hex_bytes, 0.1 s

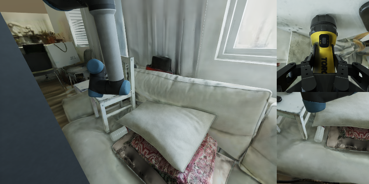R -226 265 808, 1 50 87, -100 -5 4, 44. Camera 661, -3 45 89, 100 8 0

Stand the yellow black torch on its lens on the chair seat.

800800800800800800F35
